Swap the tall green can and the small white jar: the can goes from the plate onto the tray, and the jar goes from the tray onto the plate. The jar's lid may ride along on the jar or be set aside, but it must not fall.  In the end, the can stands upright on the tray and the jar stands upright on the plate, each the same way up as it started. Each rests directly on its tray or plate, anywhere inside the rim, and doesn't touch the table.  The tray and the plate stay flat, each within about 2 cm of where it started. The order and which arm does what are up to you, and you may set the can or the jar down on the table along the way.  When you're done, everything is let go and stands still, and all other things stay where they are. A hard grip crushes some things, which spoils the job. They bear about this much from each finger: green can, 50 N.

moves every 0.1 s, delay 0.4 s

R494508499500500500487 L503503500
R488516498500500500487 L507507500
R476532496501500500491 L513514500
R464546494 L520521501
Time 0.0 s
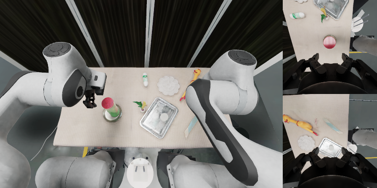C566 R567650304499600496493496400085e561561189 L443648311499600498495498400085e436561195

R453563491 L523528501501499499500
R448574489 L524531501
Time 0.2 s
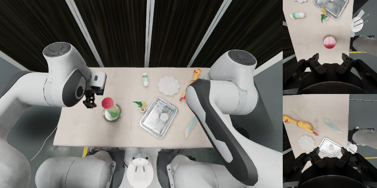C566 R567650304500600497493497400071e561561189 L443648311499600498495498400085e436561195

R448582488500501500500 L520529501502499499500
R450585488 L515526501
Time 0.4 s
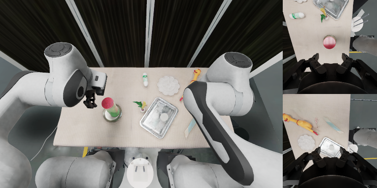C566 R563654304500600498494498400071e561560190 L445649311499600498494498400085e436561195

R459580489 L511520501
R467573491 L508515500502498498500
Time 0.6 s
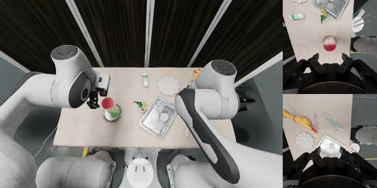C566 R556664303500600499494499400071e561559192 L448653311499600498494498400085e436560196

R477559494499502500500 L507510500501498498500
R484548496 L506508500
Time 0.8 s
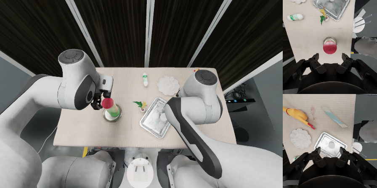C566 R548675302500600500495500400071e561557198 L449656311498600499493498400085e436560197

R489535497 L506506501
R493526497 L506506501
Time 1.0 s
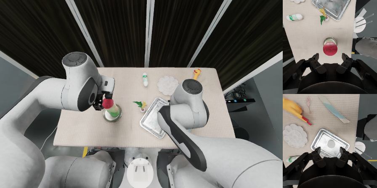C566 R543686301500600500495500400071e560555206 L450658311498600499493499400085e436560198

R495516497 L506506501
R496510497 L506506501
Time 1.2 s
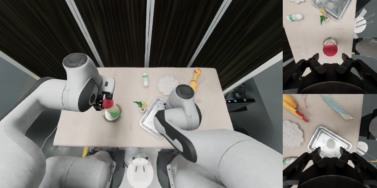C566 R541693301501600501495501400071e559554214 L450658311499600499493499400085e436560198

R497506497 L506506501
R497505498 L505506500
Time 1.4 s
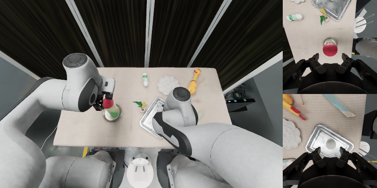C566 R540697301500600500495500400071e558553219 L450658311499600499493499400085e436560198

R497504498 L503505499
R497504498 L502503499
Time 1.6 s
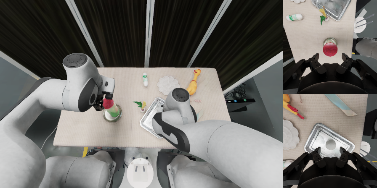C566 R540698301500600500494500400071e558553221 L450658311499600499494499400085e436560198

R497504497
R497504497
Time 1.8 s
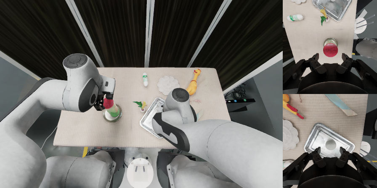C566 R540698301500600500494500400071e558553222 L451659311500600499495499400085e436560198

R497504497
R497504497
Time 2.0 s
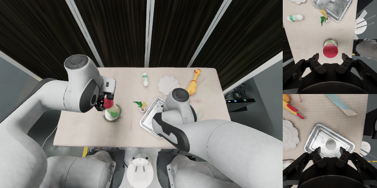C566 R540698301500600500494500400071e558553222 L451660311500600499495499400085e436559198

R497504497
R497504498
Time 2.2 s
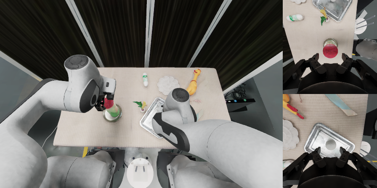C566 R540698301500600500494500400071e558553222 L451660311500600499495499400085e436559198

R498504498
R499503499
hold
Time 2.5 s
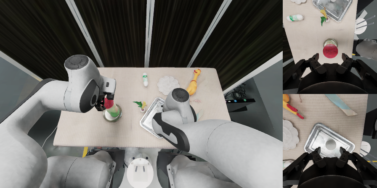C566 R540698300500600500494500400071e558553222 L452660311500600499495499400085e436559198

hold
hold
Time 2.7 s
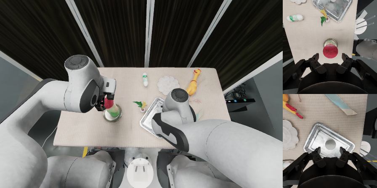C566 R539699300501600500494500400071e558553222 L452660311500600499495499400085e436559199

hold
R501506499 L500505500
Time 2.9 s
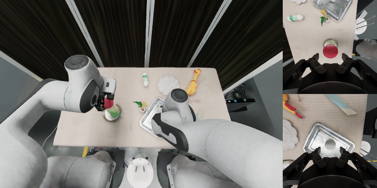C566 R539699300501600500494500400071e558553223 L452660311500600499495499400085e436559199

R502512499 L501511499
R503520498 L501520499
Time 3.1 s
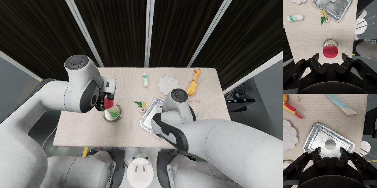C566 R539699300500600499493500400071e558553223 L452660311500600499495499400085e436559199

R503526498 L501527499
R503530498 L500531500
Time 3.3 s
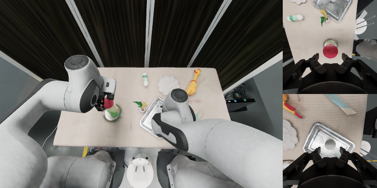C566 R539699300500600500493500400071e558553223 L452660311500600500495500400085e436559199

R503532499 L500533500
R504531499 L500531501
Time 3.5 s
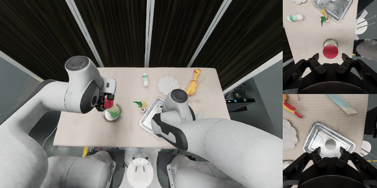C566 R539701300500600500493500400071e557553226 L452662311500600500495500400085e436559199

R503529500 L500528501
R502524501 L501523501
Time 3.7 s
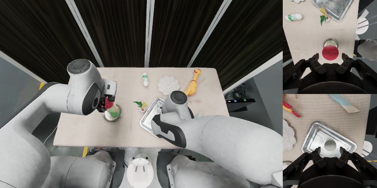C566 R539705300500600500493500400071e557554231 L452666311500600500495501400085e436559201

R502519502 L501518501
R501513504 L501512502
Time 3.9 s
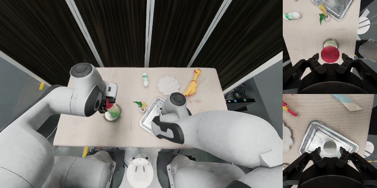C566 R539709299500600500493500400071e557555237 L452671311500600500495500400085e436558203

R502509505 L501508502
R504505506 L501504502
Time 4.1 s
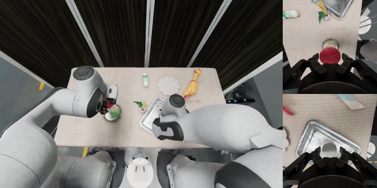C566 R539713299500600500493500400071e557556242 L451675310500600500495500400085e437557206

R505503506 L501502502
R505501505
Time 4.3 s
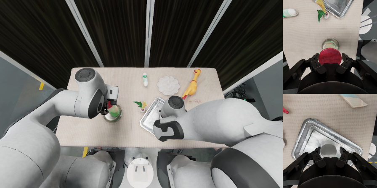C566 R539715298500600500493500400071e557556246 L452677310500600500495500400085e437556208

R505500505
R505500505
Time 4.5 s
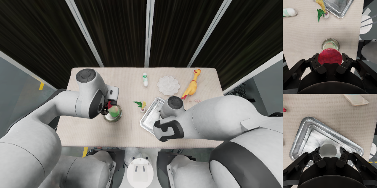C566 R539716298500600499493499400071e557557247 L452678311500600500495500400085e437556208

R505500505
R505500504
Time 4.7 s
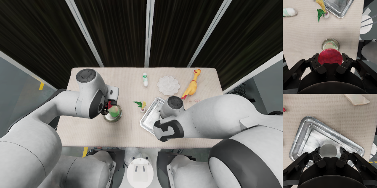C566 R539716299500600499493499400071e557557248 L452678311500600500495500400085e437556209

R505500504
R505500504
R505500504
R505500504
R505500504
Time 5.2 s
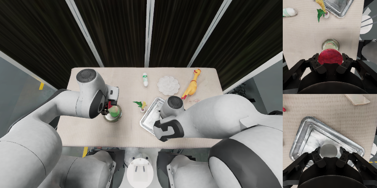C566 R539716299500600499493499400071e557557248 L452678311500600500495500400085e437556209

R503501503
R502501501
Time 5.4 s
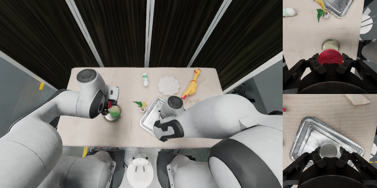C566 R539716299500600499493499400071e557557248 L452678311500600500495500400085e437556209

hold
hold
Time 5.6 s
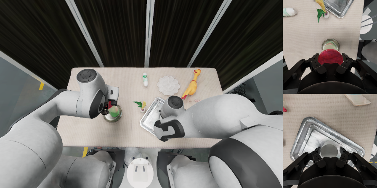C566 R539716299500600500493500400071e557557248 L452678311500600500495500400085e437556209

hold
hold
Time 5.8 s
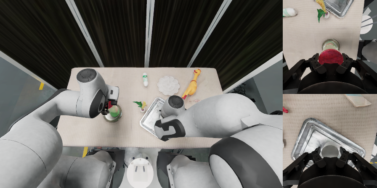C566 R540716300500600500493500400071e557557248 L452678311500600500495500400085e437556209

R500500500500500500460 L499500499500500500460
R500500500500500500460 L499500499500500500460
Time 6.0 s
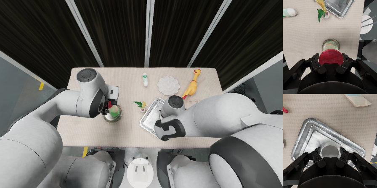C566 R540716300500600500493500400071e557557248 L452678311500600500495500400085e437556210

R500500500500500500460 L499500499500500500460
R500500500500500500460 L499500499500500500460
R500500500500500500460 L499500499500500500460
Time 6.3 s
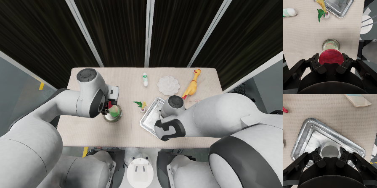C566 R540716300500600500493500400067e557557248 L452678311500600500495500400082e437556210

R500500500500500500460 L499500499500500500460
R500500500500500500460 L499500499500500500460
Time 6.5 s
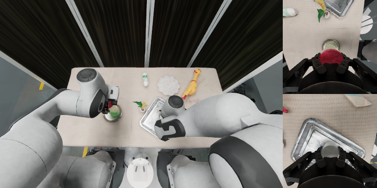C566 R540716300500600500493500400048e557557248 L452678311500600500495500400066e437556210

hold
hold
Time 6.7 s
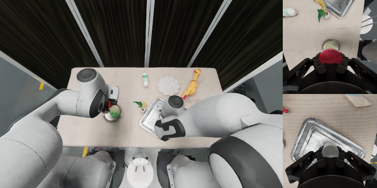C566 R540716300500600500493500400047e557557249 L452678311500600500495500400066e437556210

hold
hold
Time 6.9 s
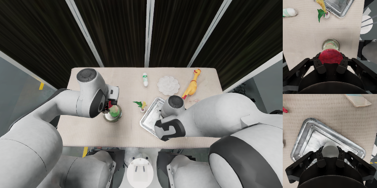C566 R540716300500600500493500400047e557557248 L452678311500600500495500400066e437556210

R500492500 L499493499
R500485500 L499485499
R497469499 L494470499
R495453497 L489455499
R477443489 L463448499
R459438481501497500490 L438447499
R439447473502497500490 L415460497
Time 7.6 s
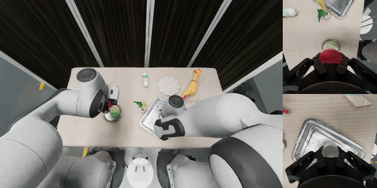C566 R540715300500600499491499400047e557557246 L452677311500600499495499400066e437556208

R428458468 L403473495
R423472469 L400485493
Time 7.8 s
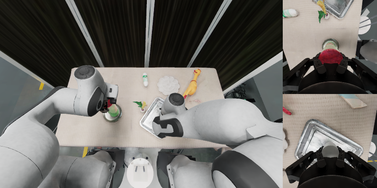C566 R539709301500600498490498400047e556555238 L450671311501600499496499400066e437557205

R421482471 L402491493499503501490
R420490479 L414494495498504501490
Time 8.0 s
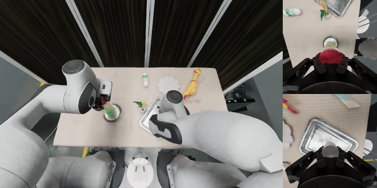C566 R531701299500600499492499400047e556554227 L440664312501600500497500400066e436559200

R418495485 L424495498498504502490
R416499495497501501490 L441497500497504502490
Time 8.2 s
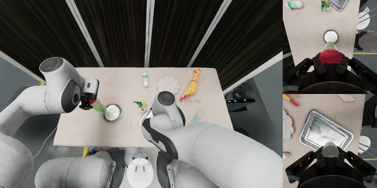C566 R520696295501600501494501400047e555554220 L425662311501600501498501400066e437560198

R416503502496501500490 L452498502497504502490
R416505512495501500490 L466498503498503502490
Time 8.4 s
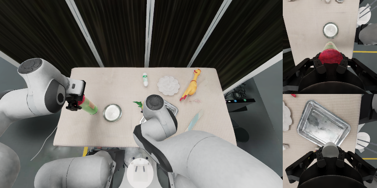C566 R508694292501600503494503400047e554554218 L411661310502600502498502400066e437559199

R418507521495501500490 L474498503498503502490
R420511529494501500490 L481497502499503502490
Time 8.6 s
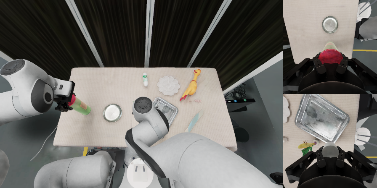C566 R496693291500600504494504400047e551554221 L402661309502600502498502400066e437559201

R421514534494501500490 L486497501499504503490
R426520533494501500490 L488497501499503503490
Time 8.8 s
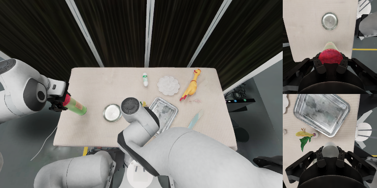C566 R485692292500600505494505400047e549555229 L397661309502600501498501400066e436558203

R431524532495501500490 L490497500499503502490
R444531523496500499490 L490497501499503502490
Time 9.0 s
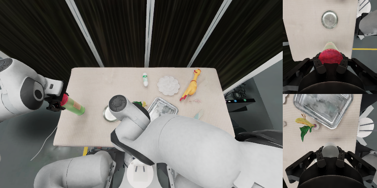C566 R474692297500600505494505400047e546557240 L395661310502600501498501400066e436557204

R455534516496500498490 L490497501499503502490
R470531507497500498490 L490497500500503502490
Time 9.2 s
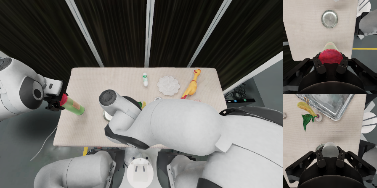C566 R464694303499600504493504400047e543561251 L395661310502600500498500400066e435557205

R480527501498499498490 L490497500500503502490
R488518498 L491496500500503502490
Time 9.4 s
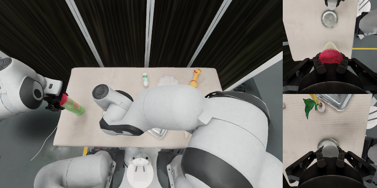C566 R455697308498600503493502400047e539566260 L395661310502600500498500400066e435557205

R491510496 L491496500500503502490
R491503495 L491496500500503502490
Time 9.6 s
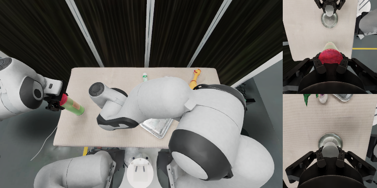C566 R451703310499600501492501400047e536571266 L395661310502600500498500400066e435557205

R491499495 L491496500500503502490
R492497495 L491496500500503502490
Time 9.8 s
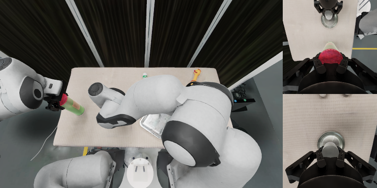C566 R450707311500600500492500400047e534573269 L395661310502600500498500400066e435557205

R492497495 L491497500500503502490
R493497494 L494498500
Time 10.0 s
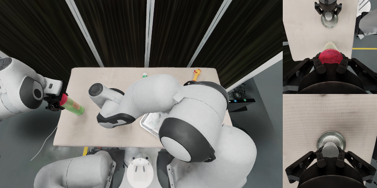C566 R450709311500600500492500400047e533575270 L395661310502600500498500400066e435557205

R493497494 L497499500
R493497494
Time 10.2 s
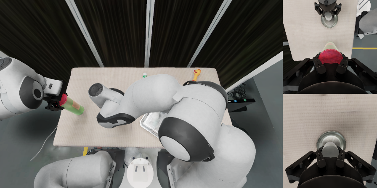C566 R450708311500600500492500400047e533575270 L394661310501600500496500400066e435557205

R493497494
R494497494
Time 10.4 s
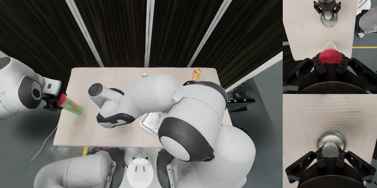C566 R450708311500600500492500400047e533575270 L393660310500600501495501400066e435557205

R494498494
R495498495
